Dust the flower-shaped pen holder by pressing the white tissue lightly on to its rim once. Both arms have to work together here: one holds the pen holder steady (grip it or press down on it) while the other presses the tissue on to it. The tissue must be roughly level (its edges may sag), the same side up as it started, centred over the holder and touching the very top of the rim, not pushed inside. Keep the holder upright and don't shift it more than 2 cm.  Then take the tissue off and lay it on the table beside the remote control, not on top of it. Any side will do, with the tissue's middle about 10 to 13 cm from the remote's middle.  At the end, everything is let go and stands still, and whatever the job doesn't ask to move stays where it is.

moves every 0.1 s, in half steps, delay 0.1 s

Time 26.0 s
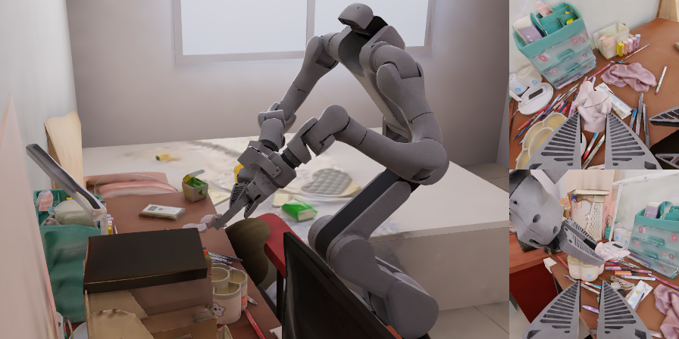C520 R485665630469543415406500534036e528643781 L471664609428569495516524596042e611616616

R495498549500506500518e523510536 L484500537504498501500e486508503
R494490562498510499517e533512544 L483502545504498501500
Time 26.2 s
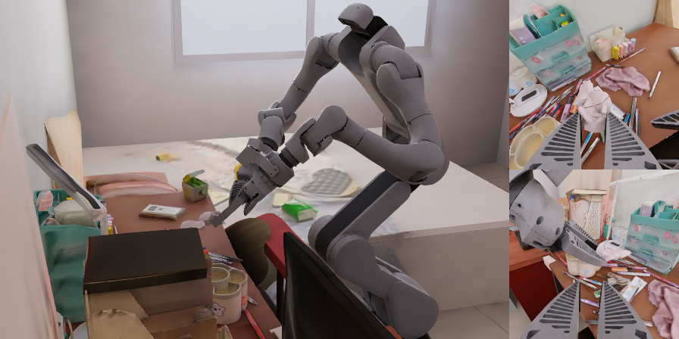C520 R484665634468543416406500535044e530643785 L470665613428569495516523596042e610618617

R494494574500512500509 L477502562505498504500
R497498548500508500500 L484498537
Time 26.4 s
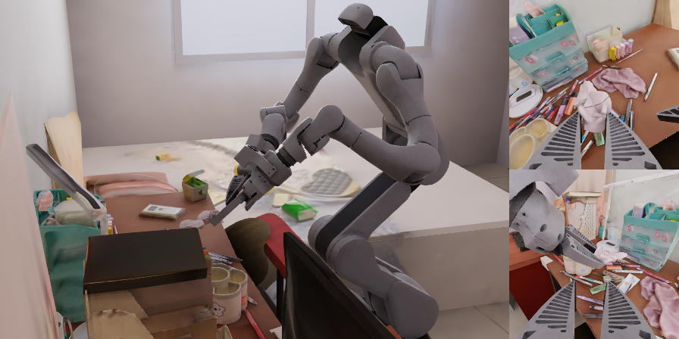C520 R483664641464543417408500539052e533644789 L468666620427569497515521597042e608621619

R498496546500508500518 L485498535503498503500
R490490562498510499517 L483504547506498502500
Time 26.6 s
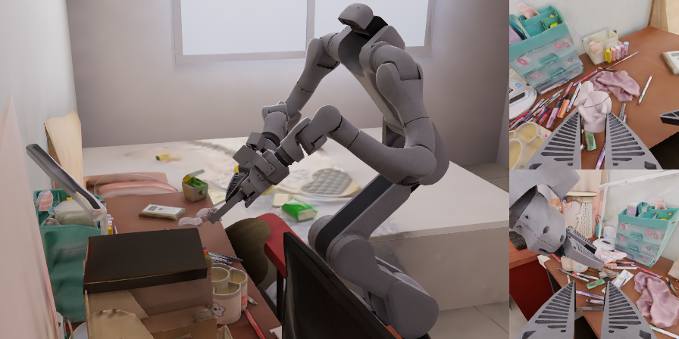C520 R483663645462543418409500542061e535645794 L467666623427568497515520597042e606624621

R490492573498512499509 L478506560508498503500
R495496547500508500500 L484498532
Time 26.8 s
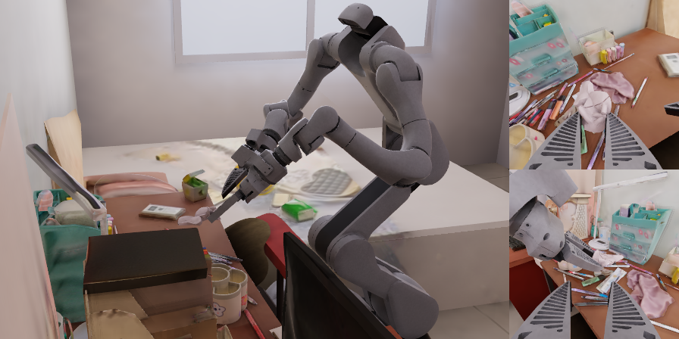C520 R482663651460543419410500544068e536644797 L466668628427568499515518597042e604625622

R496494545499506497518 L484498537503498503500
R488488562498510499518 L482504549504498501500
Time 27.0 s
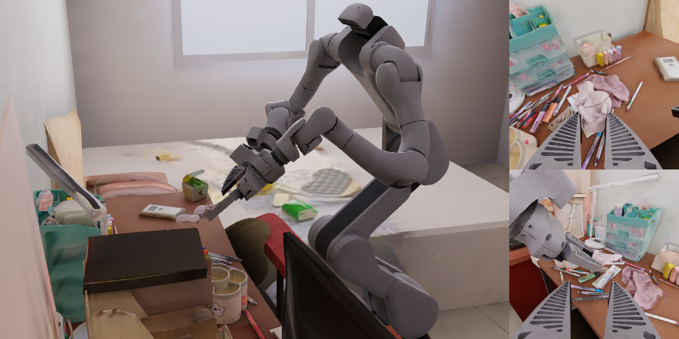C520 R481662657458543420412500547077e539644802 L464669634426568499514516598042e602627623

R488490572500512500510e537494550 L480506559506498502500
R497494544500506500500e529498530 L485498522
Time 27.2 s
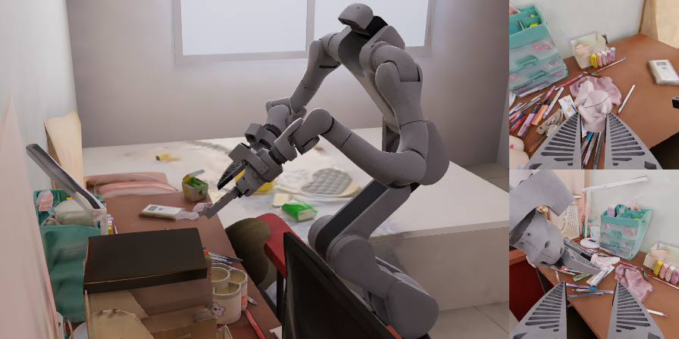C520 R478660664454542422414500551086e541643806 L462670640426567500513514598042e601628624

R501500545501506498518 L486500533504498501500
R490490562498510499517 L482506549504498501500
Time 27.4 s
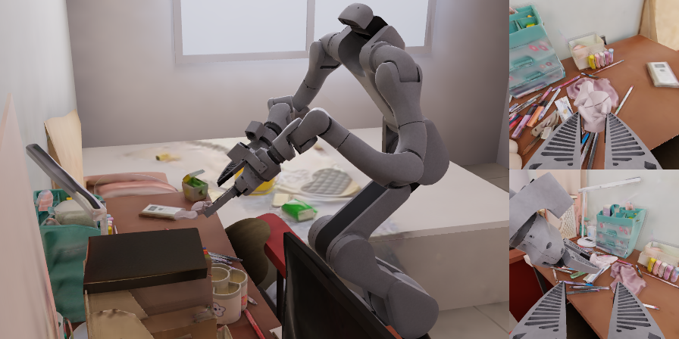C520 R478660668452543423415500552095e544643810 L461670644426567501513513598042e599629625

R493490572498512499509 L477508556505496504500
R499496544500508500500 L485502535
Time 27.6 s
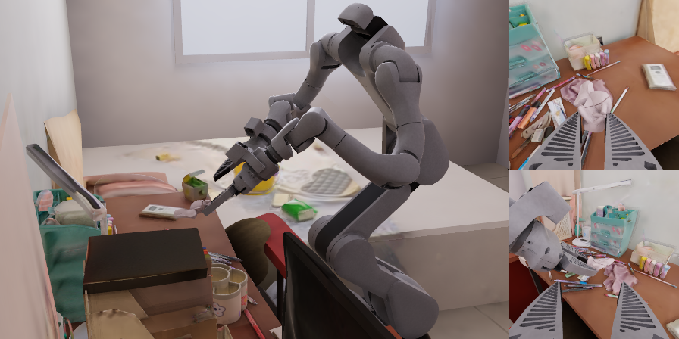C520 R477659675449542425417500556103e546641814 L459672650425567502512511599042e597631627

R499496544500506500518 L487502536504498501500e484508509
R491488560498510499517 L483506547504498501500e478510513
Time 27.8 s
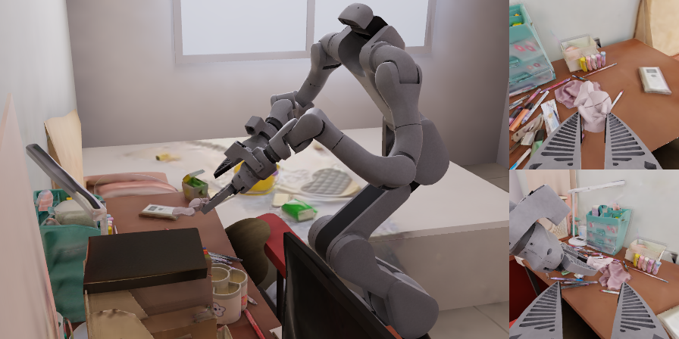C520 R476659679447542426418499558111e548640819 L459673655426567503512509599042e595633629

R491490571498512499509 L474504552505498504500
R499496544499506497500 L482500536505498504507
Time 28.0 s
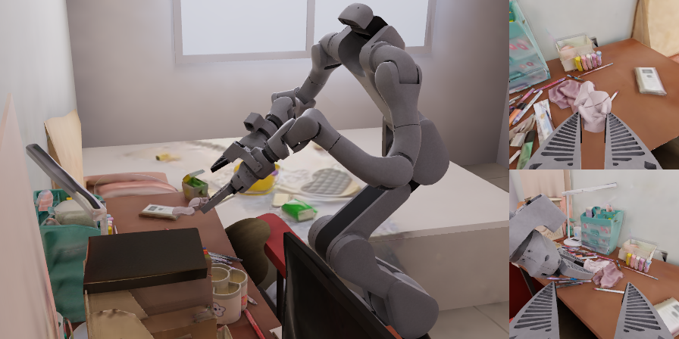C520 R475658685445542428420499561118e550638822 L458674659425566503512508599042e594634630

R501498545499506497500 L483500534504496501500
R492488561497510501500e540474542 L481506546504496501500e478506513
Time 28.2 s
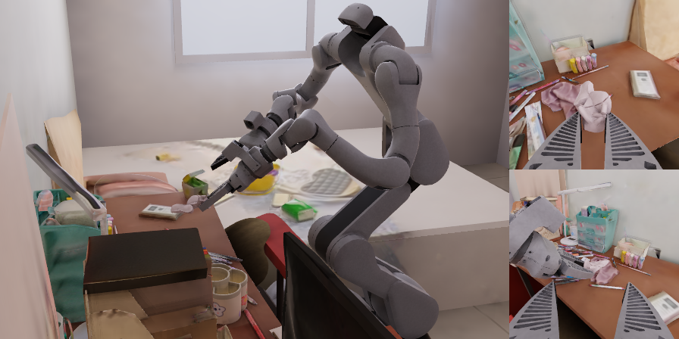C520 R473657691443542430422500563119e553635827 L456674664425566504511507599042e592636634

R496492569500510500500e549468548 L478508560508498503500e478504509
R504500542501506498500 L481500523
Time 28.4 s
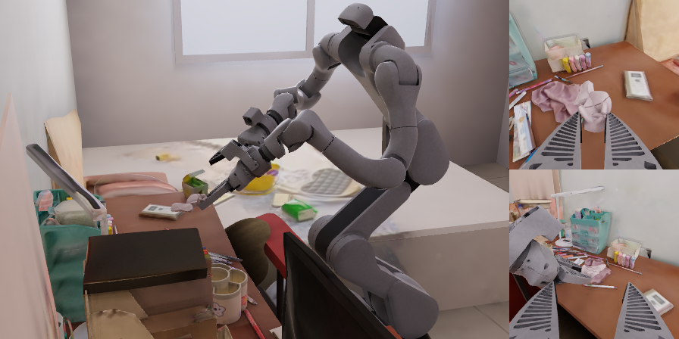C520 R472656696440541431424499566119e555633830 L455676670425566505511504599042e590636635

R504500540499506497500 L483508530
R491488559498510499500 L480518544503498503500
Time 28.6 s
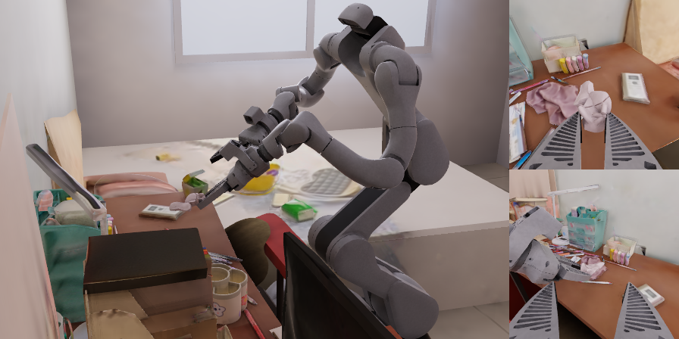C520 R471655702438541433427499568119e559629835 L453677674424565506510503599042e589637637

R499494568499510497500 L477520551508496503500e485502507
R506500541499506497500 L485512529506496502500e488494493
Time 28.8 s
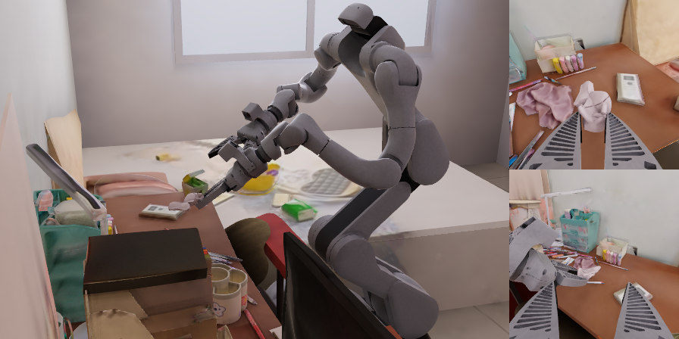C520 R469653709435541436430499571119e563626838 L452680681424565507510500600042e587638638

R508502541499506497500 L484520513
R493488559498508499500 L485538524500498500500
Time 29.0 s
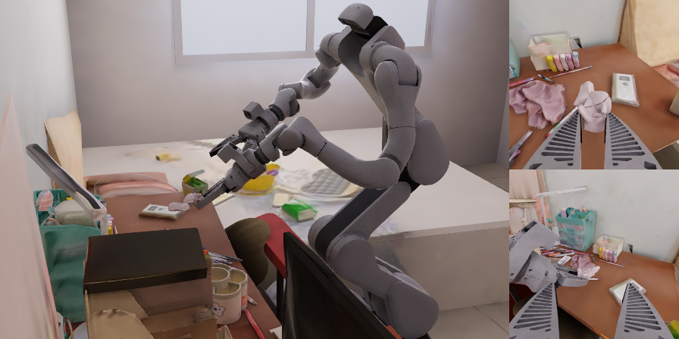C520 R469654712434542437430500572119e565623840 L451681683424564507509500600042e586638638

R496494569499510497500 L484546532
R504502540499506497500 L485522518
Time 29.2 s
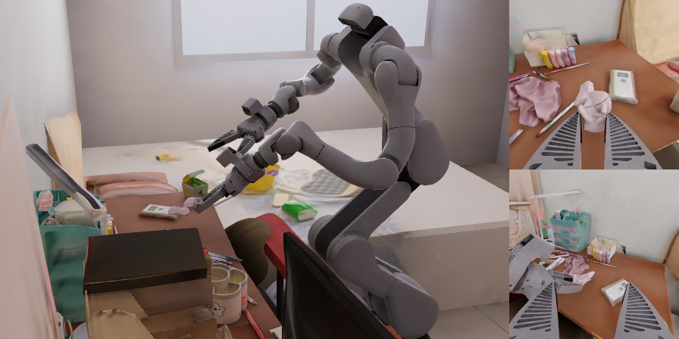C520 R467652721432541440434499575119e571619843 L450688687424565507509499600042e585638639

R504500542499508497500 L488528510500500500500
R489486560499510502500 L488546510499500497500
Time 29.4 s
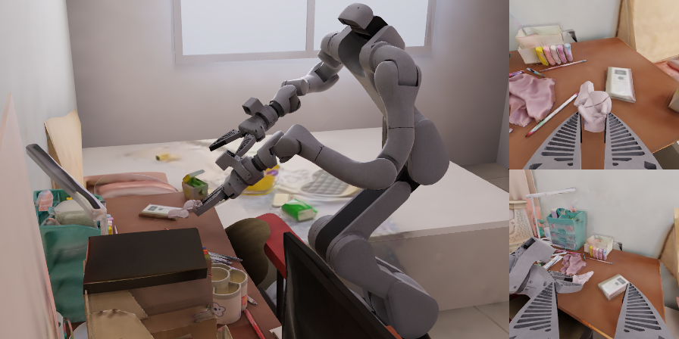C520 R468653723431542441435500576119e574617844 L450690689424565507509499600041e585639640

R493490566498510499500 L488554510
R499496544498508499500 L487532506
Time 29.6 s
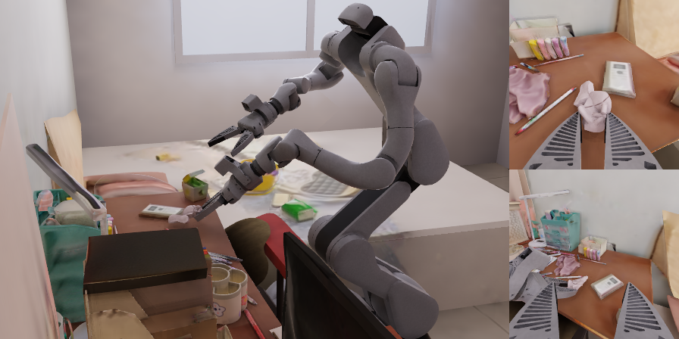C520 R466651731429541443438500578119e580614845 L449697691426566508509499600041e583639641

R500496536498506499500 L490508498
R493488536499506502500 L493496495
